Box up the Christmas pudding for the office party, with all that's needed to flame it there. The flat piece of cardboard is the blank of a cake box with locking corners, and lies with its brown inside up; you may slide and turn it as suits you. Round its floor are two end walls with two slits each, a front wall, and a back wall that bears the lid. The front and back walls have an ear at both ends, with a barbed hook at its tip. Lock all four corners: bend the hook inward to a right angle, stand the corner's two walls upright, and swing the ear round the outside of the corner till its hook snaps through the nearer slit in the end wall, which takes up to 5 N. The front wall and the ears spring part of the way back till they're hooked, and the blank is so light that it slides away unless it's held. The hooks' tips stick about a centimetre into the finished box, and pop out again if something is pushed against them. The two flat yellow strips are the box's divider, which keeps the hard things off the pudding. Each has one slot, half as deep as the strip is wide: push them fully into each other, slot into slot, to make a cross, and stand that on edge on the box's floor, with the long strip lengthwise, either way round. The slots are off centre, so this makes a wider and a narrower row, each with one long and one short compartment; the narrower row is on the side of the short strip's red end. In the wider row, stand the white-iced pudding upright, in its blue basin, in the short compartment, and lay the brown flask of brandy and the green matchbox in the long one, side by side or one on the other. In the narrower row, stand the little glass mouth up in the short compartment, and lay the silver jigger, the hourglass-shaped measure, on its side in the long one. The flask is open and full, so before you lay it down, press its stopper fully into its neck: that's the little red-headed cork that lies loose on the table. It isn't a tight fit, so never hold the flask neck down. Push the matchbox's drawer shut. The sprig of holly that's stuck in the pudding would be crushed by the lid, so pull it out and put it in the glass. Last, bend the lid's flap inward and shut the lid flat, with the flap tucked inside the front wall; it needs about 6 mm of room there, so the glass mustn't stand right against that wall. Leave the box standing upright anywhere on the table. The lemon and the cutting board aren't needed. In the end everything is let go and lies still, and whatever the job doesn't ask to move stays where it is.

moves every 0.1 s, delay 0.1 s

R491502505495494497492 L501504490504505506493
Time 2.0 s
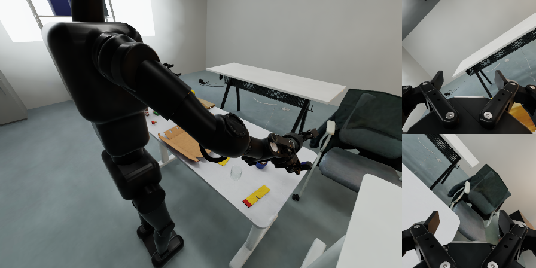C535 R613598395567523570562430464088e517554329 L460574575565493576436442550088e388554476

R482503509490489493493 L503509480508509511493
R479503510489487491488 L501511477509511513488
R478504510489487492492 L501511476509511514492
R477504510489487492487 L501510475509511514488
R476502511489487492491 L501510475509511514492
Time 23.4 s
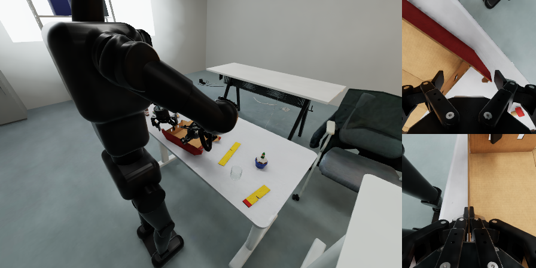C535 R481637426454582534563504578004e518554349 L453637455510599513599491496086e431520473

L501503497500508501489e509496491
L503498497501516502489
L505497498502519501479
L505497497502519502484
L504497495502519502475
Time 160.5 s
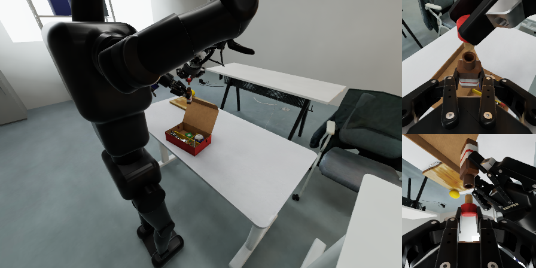C535 R487559462481564575403500475023e522493361 L489582459582557489513500599036e378536485

R500511500
R500507500
R501506500
R501507500
R502509499
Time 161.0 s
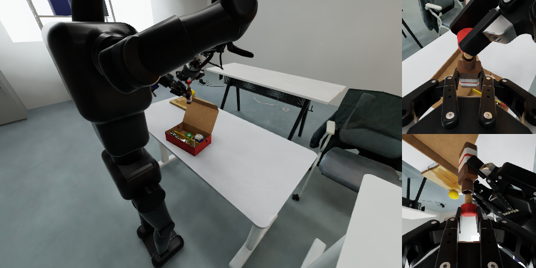C535 R487563462480564575403500474023e522494362 L489582460582556489513500599036e378536485

R502509499
R501506499
R500503500
hold
hold
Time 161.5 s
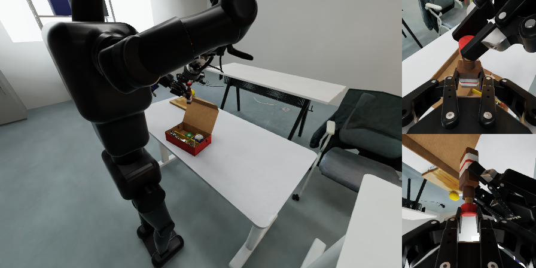C535 R487565462481564575403500475023e523495363 L489582460582557489513500599036e378536485

hold
R501505500
R501508500
R500505500
R501504499
R502505499
R500505500
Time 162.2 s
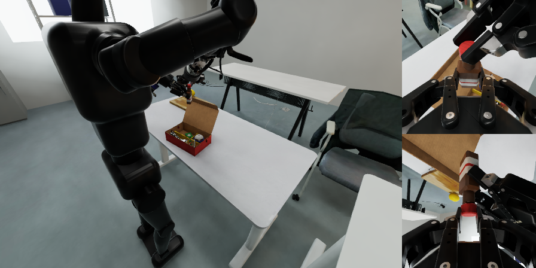C535 R487567462481564575403500475023e523496363 L489582460582557489513500599036e378536485

R499506500
R500505500
R502505499
R501506498 L501498499
R501506498 L501498499
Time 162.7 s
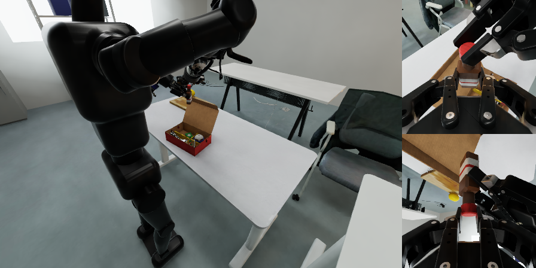C535 R487568462480563575403500474023e523497364 L489582460581557489513500599036e378536485

R501506498 L501498499
R501506498 L501498498
R501506498 L501498498
R501506497 L501498499
R501506497 L501498499
R501506497 L501498498
R501505497 L501498498
R501505497 L501498498
R501506497 L501498498
R501506497 L501498499
R501505497 L501498499
R501505497 L501498499
R501506497 L501498499
R501506497498501499515 L501498499
R501505497498501499515 L501498499
R501505497499500500512
